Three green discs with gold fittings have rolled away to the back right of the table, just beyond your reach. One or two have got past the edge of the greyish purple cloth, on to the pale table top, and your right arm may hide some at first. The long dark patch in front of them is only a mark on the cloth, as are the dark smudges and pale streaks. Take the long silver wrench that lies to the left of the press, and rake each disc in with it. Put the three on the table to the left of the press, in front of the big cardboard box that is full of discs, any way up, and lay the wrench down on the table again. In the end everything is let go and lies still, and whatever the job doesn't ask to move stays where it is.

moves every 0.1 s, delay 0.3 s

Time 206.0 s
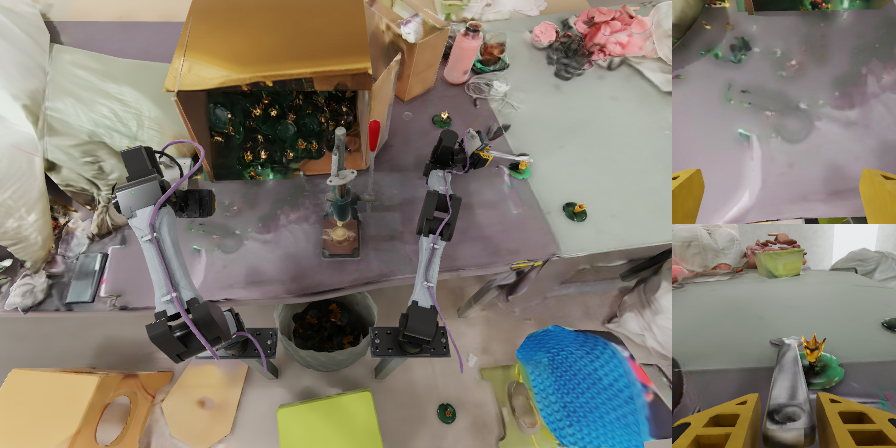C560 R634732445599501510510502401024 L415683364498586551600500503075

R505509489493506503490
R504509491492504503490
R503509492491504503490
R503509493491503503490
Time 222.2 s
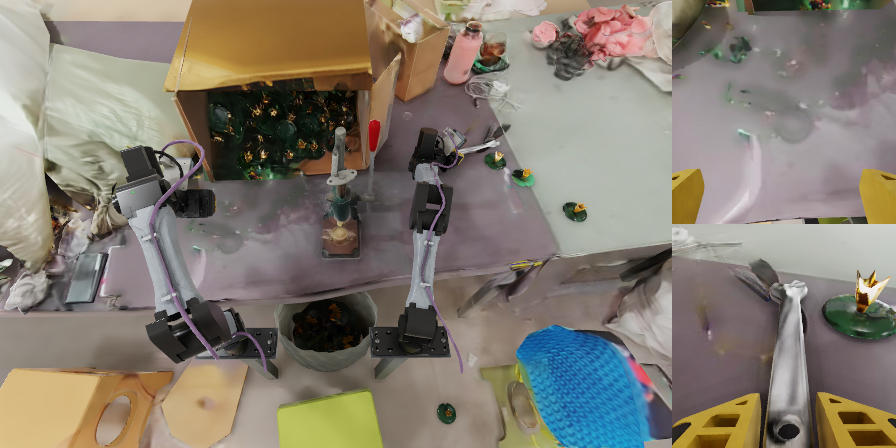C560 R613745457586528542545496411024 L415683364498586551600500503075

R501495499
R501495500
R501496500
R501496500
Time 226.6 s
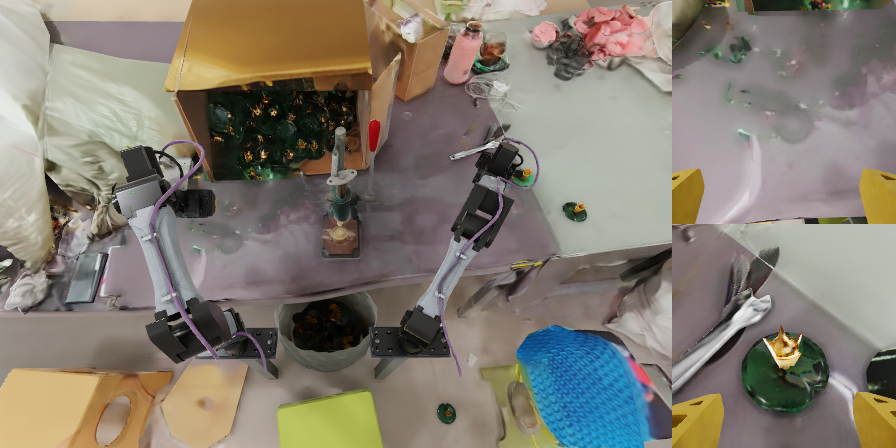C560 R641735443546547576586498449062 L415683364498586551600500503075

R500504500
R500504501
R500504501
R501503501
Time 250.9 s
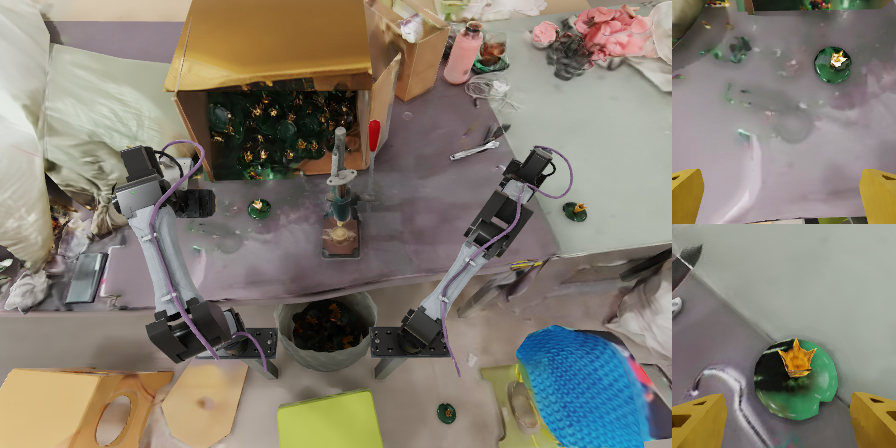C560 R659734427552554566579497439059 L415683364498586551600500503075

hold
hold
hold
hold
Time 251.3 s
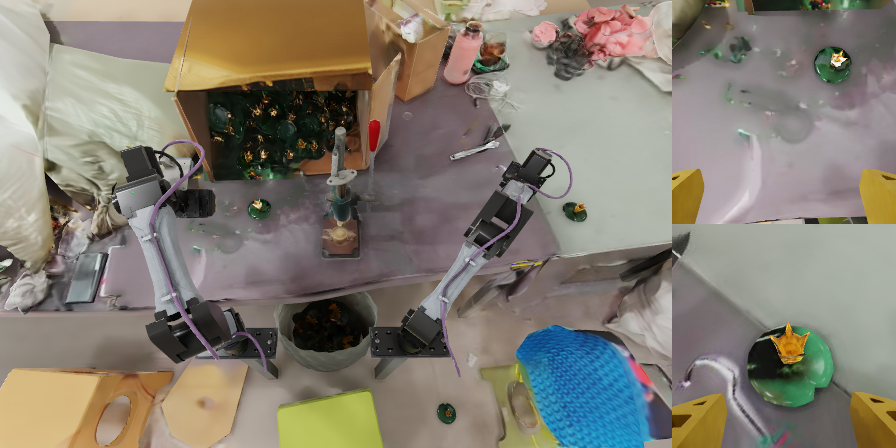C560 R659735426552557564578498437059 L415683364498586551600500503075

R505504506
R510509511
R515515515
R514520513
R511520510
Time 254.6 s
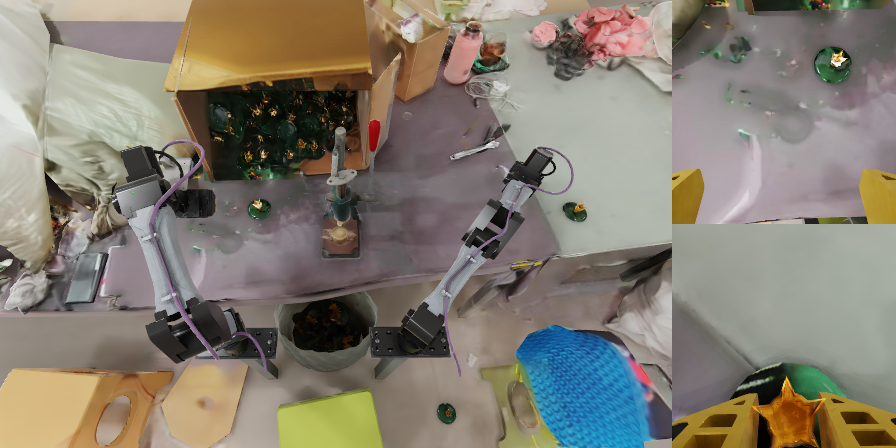C560 R668745436553556564578498437026 L415683364498586551600500503075

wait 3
R494481495
R489462490
R477456483500498500490
R468451481500496500490
R466446484503495497490
R465447490507493495490
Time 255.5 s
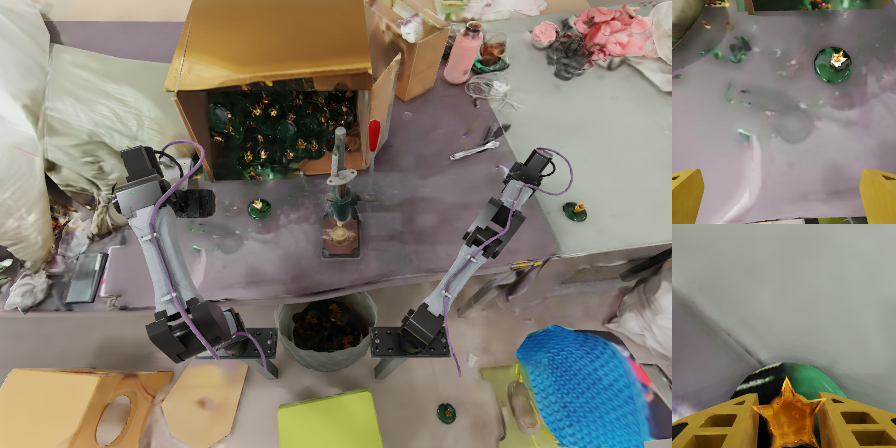C560 R664744431551561561578498437026 L415683364498586551600500503075

R464450492509492494490
R460453494510491493490
R458454497510490493490
R456453499511489493490
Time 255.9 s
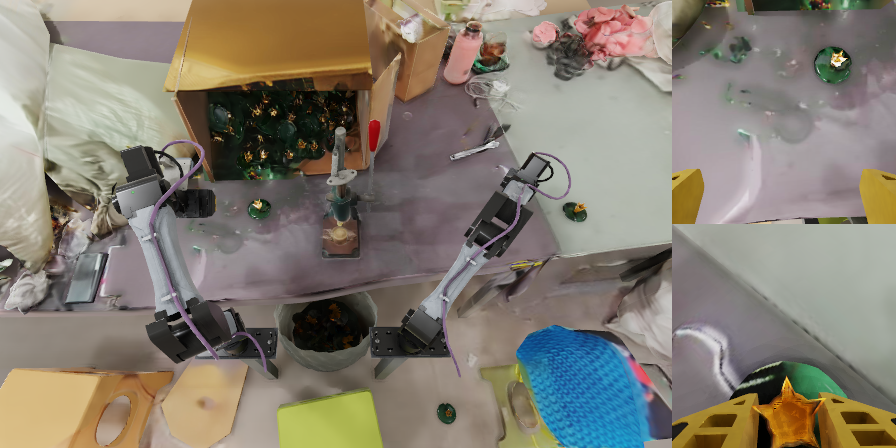C560 R654742421547565559580497439026 L415683364498586551600500503075

R456453499511489493490
R456454497511490493490
R456456496511490493490
R457458496511490493490
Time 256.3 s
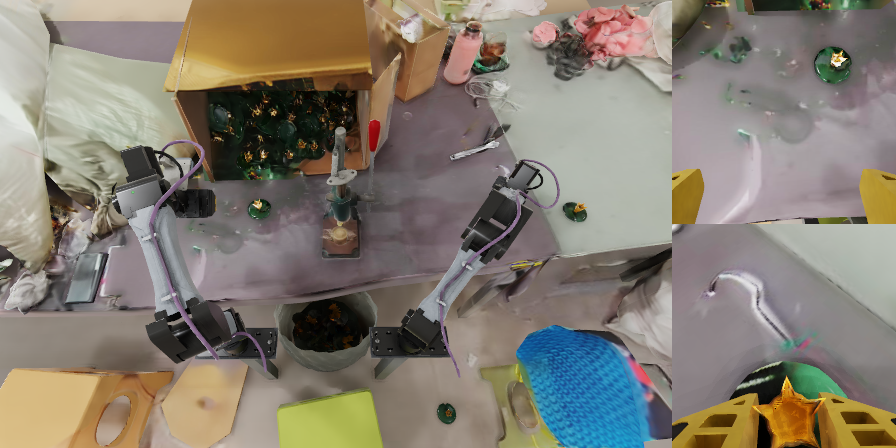C560 R643741415543566562583498445026 L415683364498586551600500503075

R456460495511489494490
R456462494510489494490
R455463494510489495490
R455464493510490495490
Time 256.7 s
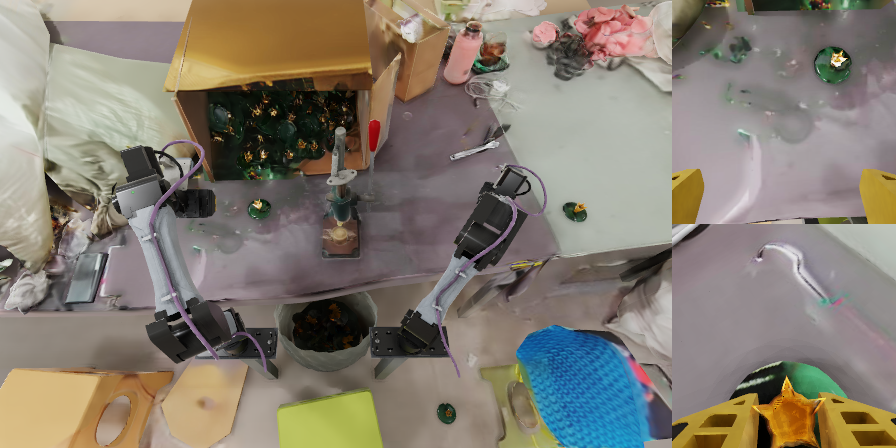C560 R630738409539565566587498451026 L415683364498586551600500503075

R454466493510490495490
R454467492509490496490
R454469491509490496490
R454470490509490496490
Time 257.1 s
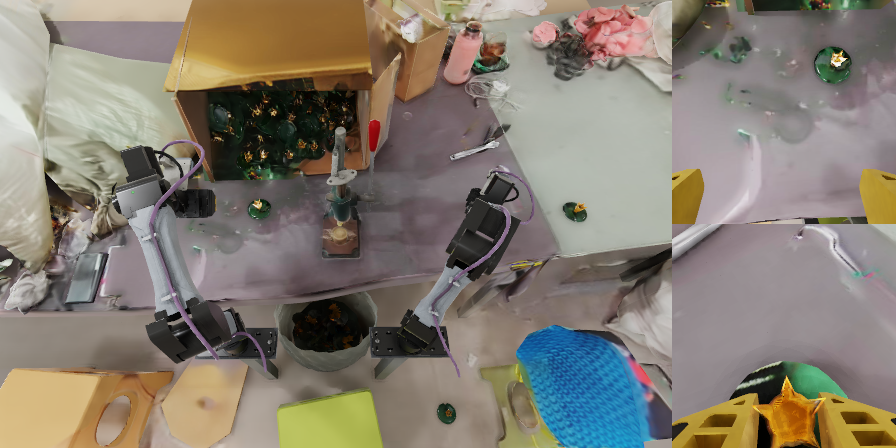C560 R617736403534564569590498458026 L415683364498586551600500503075

R454472489509490496490
R454473489509490497490
R454474488509490497490
R455475488509490497490
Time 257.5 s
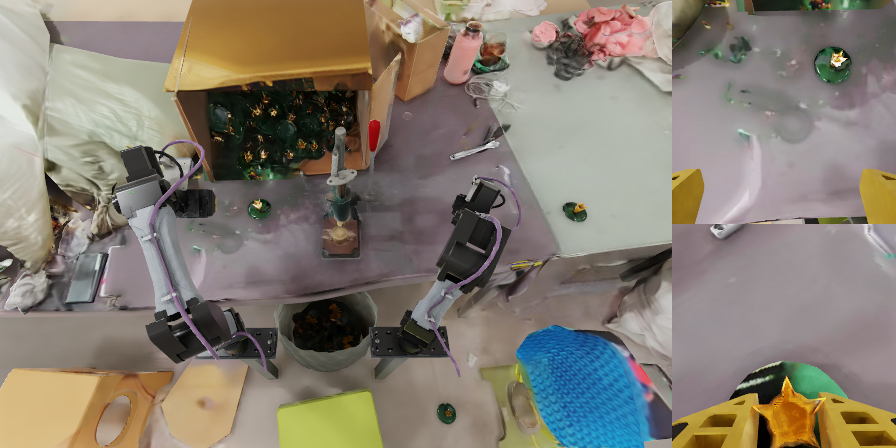C560 R604734397529563572593498464026 L415683364498586551600500503075

R454477487508490498490
R454478487508490498490
R454480486507491498490
R454483483506492499490
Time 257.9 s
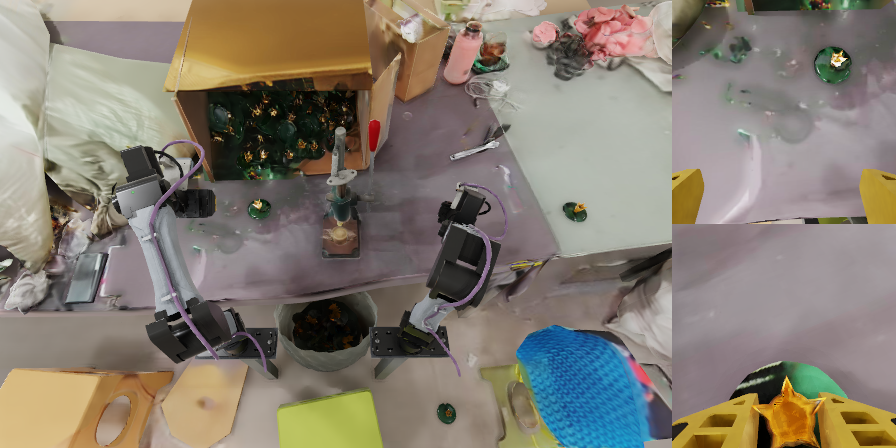C560 R591732391523562575596498472026 L415683364498586551600500503075

R455486481505493499490
R457490479504494500490
R458493477502495501490
R459496475502496502490
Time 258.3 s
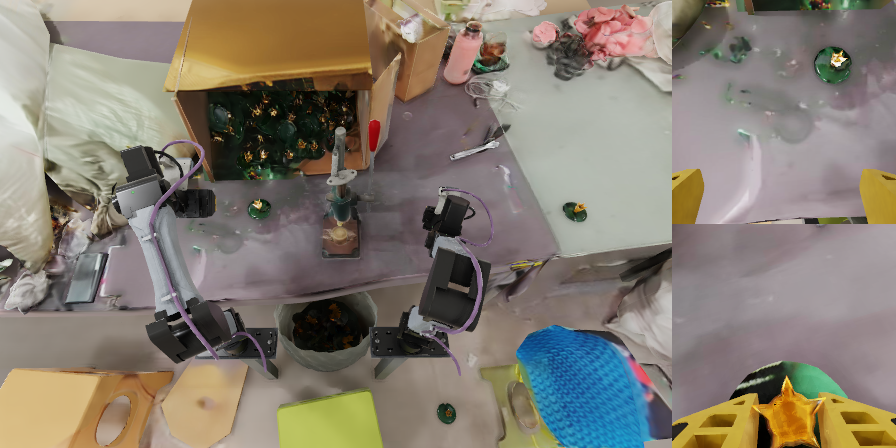C560 R577728387515559580599497484026 L415683364498586551600500503075

R460497474501496502490
R461498474501497502490
R461499474500497502490
R462500474500498502490
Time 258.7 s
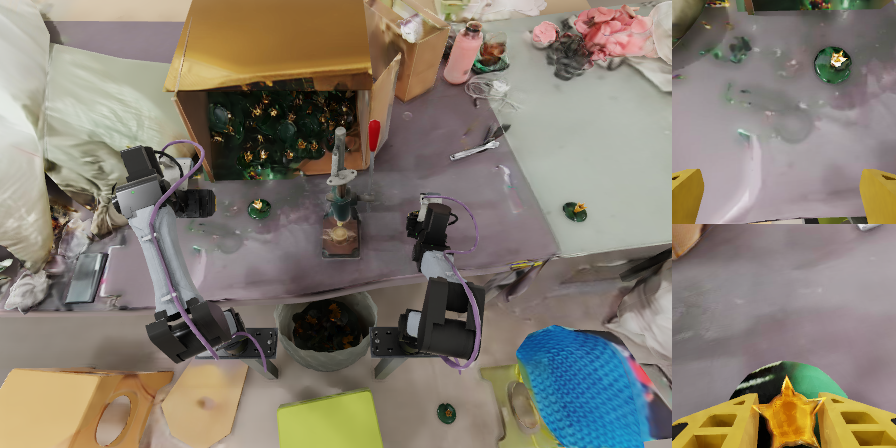C560 R563727381507557582600496494026 L415683364498586551600500503075

R464501473500498502490
R466502472499498502490
R468503473499499502490
R468503473499499502490
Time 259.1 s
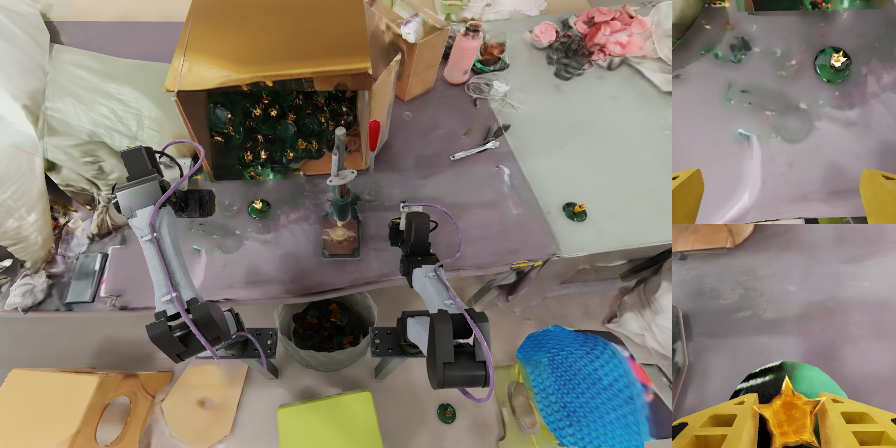C560 R548725374499556583600496504026 L415683364498586551600500503075

R468505473499499502490
R470504474500499502490
R472503475500499502490
R473502476501499502490
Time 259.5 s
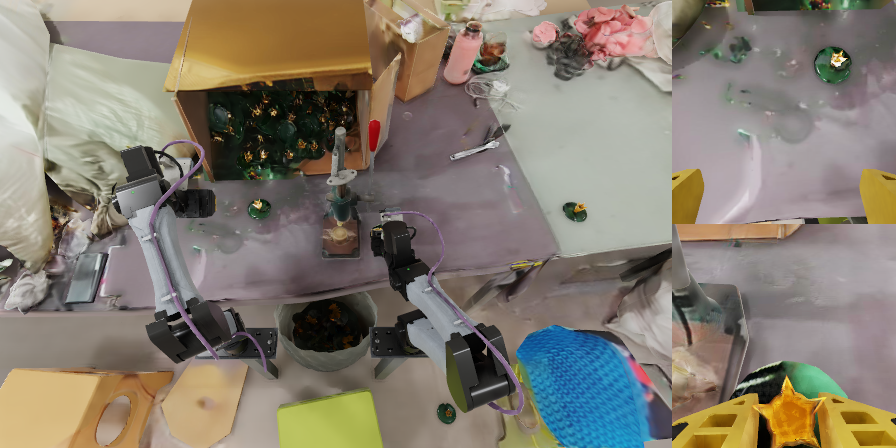C560 R534725367491557582599496514026 L415683364498586551600500503075

R473501477501499502490
R471499480502498502490
R470499482502497502490
R469496484502496503490
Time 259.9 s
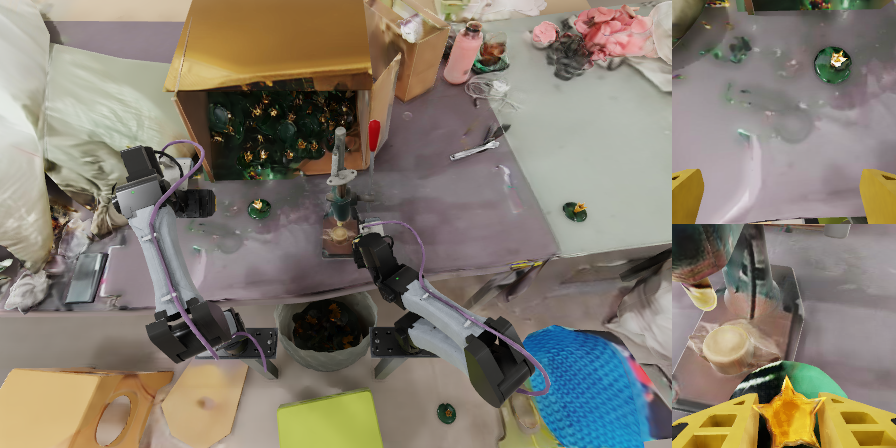C560 R521726359483558580597496524026 L415683364498586551600500503075

R465491493503496505490
R460487501504495506490
R456486506505495507490
R452484511506495509490
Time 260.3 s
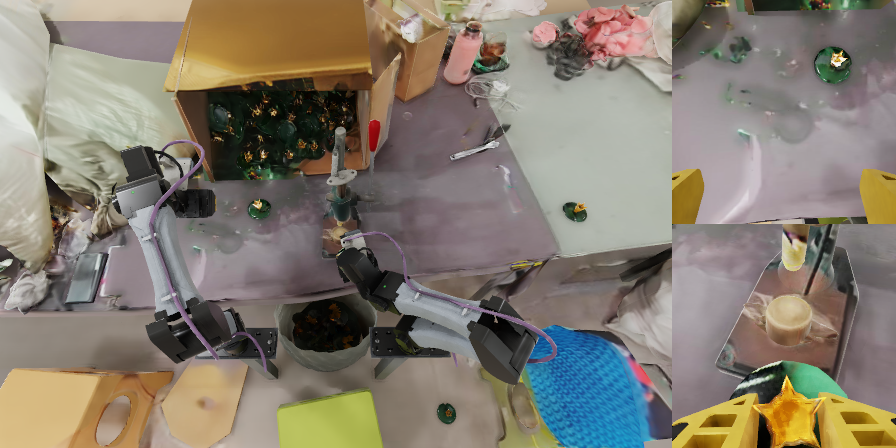C560 R509730352476562575593492536026 L415683364498586551600500503075

R450481514507496511490
R449481517507496511490
R448481517507496511490
R447482518506495510490
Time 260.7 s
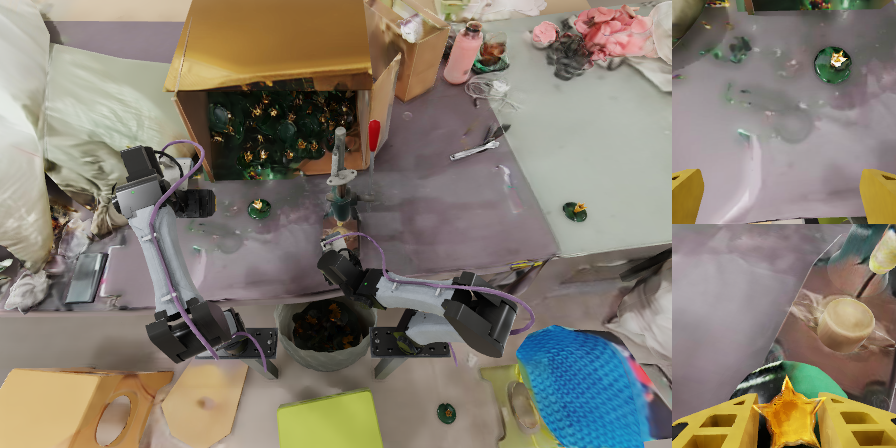C560 R496732354472563572590491543026 L415683364498586551600500503075

R447482517506494510490
R446483517505494509490
R446485516505493509490
R447486515504493508490
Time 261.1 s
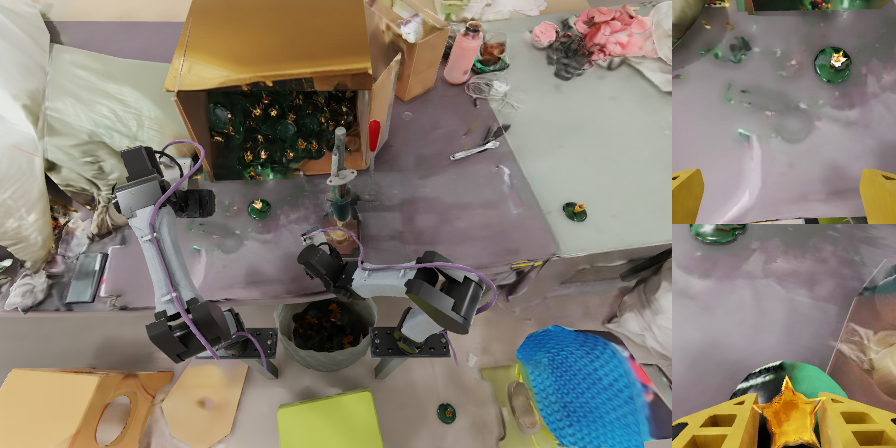C560 R484733358468561572589493545026 L415683364498586551600500503075

R448487515504493507490
R448487515503494507490
R448488515503494507490
R449489515503494506490
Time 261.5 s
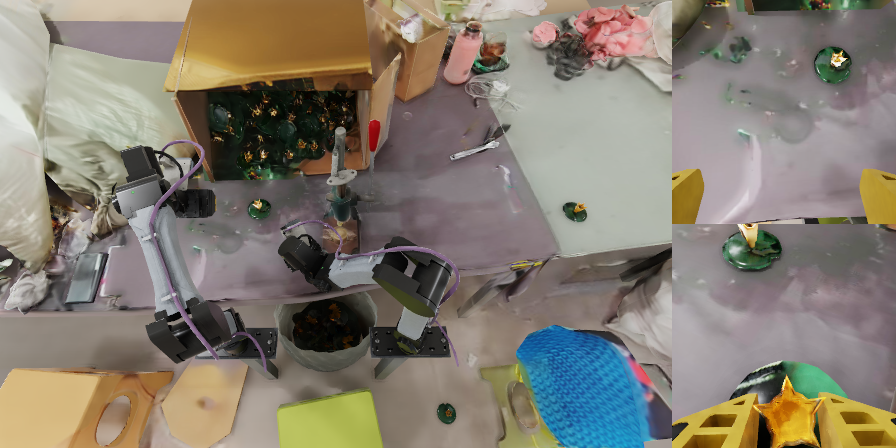C560 R470734364464560571587494549026 L415683364498586551600500503075

R450490514503494506490
R450490514503494505490
R452494514502494505490
R453497514502494504490
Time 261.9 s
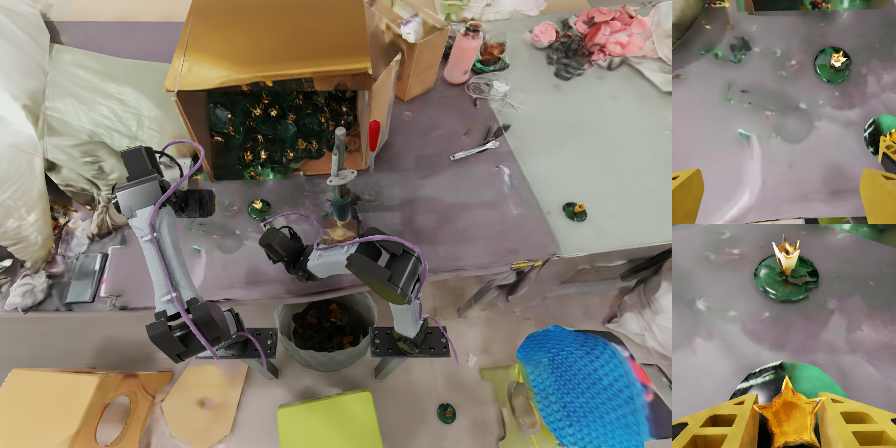C560 R456735370460559570585495552026 L415683364498586551600500503075

R458501512501494503490
R472499506501495502490
R479502504500496501490
R483504504500497501490
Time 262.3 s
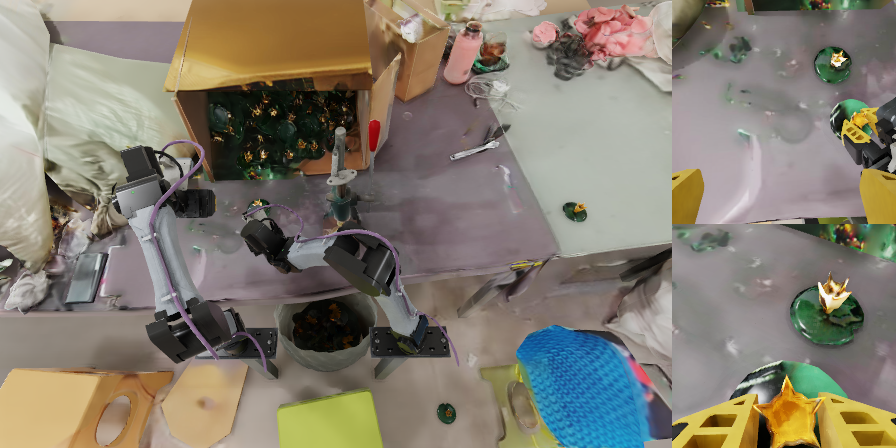C560 R442736377456556570583497555026 L415683364498586551600500503075

R482507506500497502490
R486506503
R489504501
R488498502502498503490
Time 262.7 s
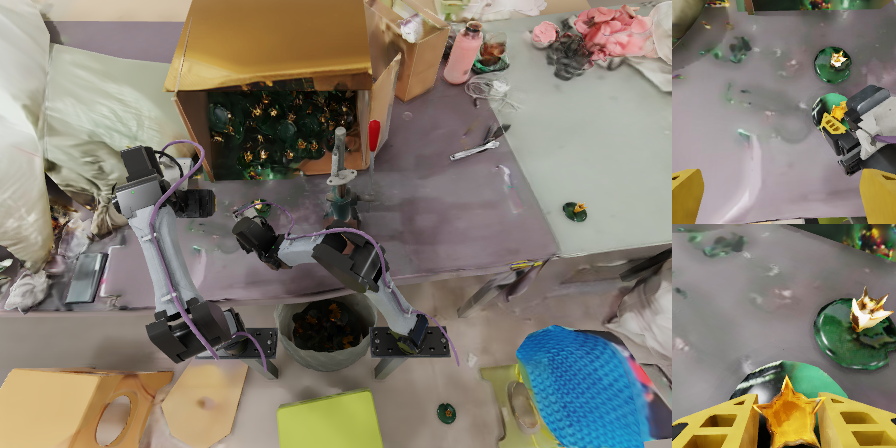C560 R436740379454557568582496557026 L415683364498586551600500503075

R488496503502499504490
R488496504502499504490
R488496504502499505490
R488495505502499505490
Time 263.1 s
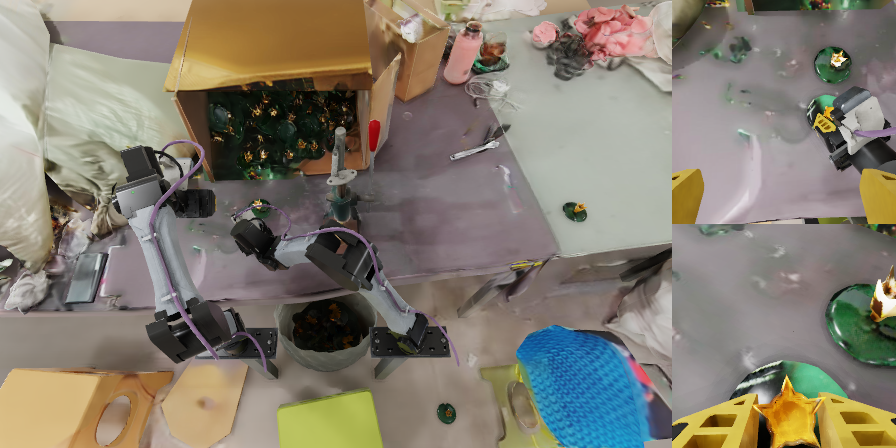C560 R436745379455559567581495558026 L415683364498586551600500503075

R490497504502499504490
R492496503502499504490
R494496502501499503490
R495496501501499503490
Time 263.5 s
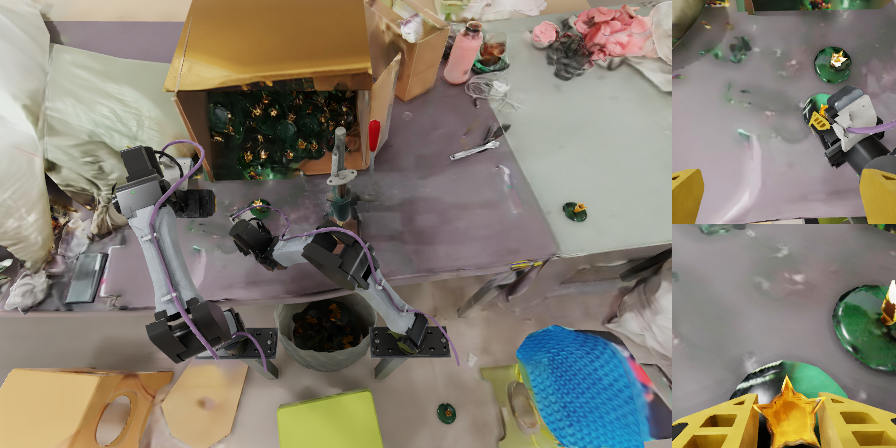C560 R434745380454558568581496558026 L415683364498586551600500503075

R495496501501499503490
R495496501501499503490
R495496501
R496496501
R497496501
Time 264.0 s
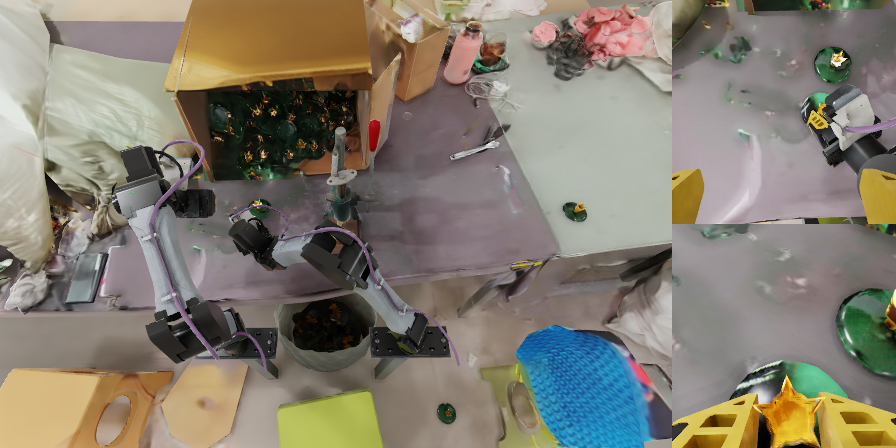C560 R433746380454557568581496558026 L415683364498586551600500503075

R497496501
R498496501
R498496501
R499497501
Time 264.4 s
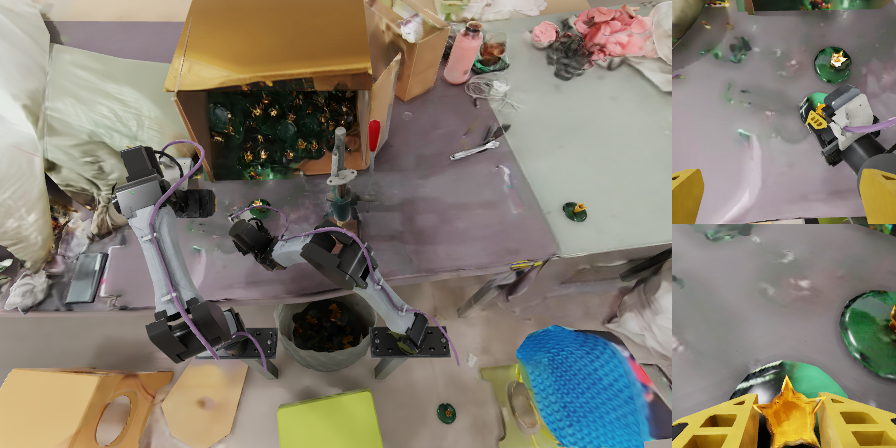C560 R433746380452557567581497559026 L415683364498586551600500503075

R499497501
R499498500
R500498500
hold
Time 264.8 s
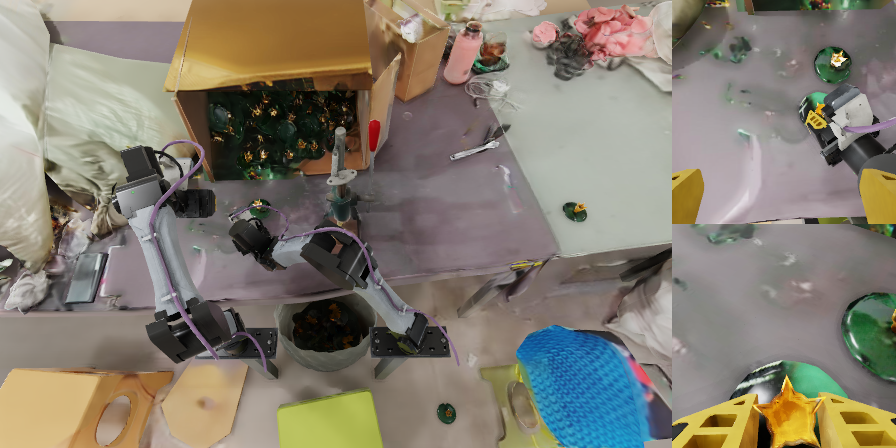C560 R432745380452556568581498559026 L415683364498586551600500503075

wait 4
R500499500500500500527
R500499500500500500527
R500499500500500500522
hold
hold
hold
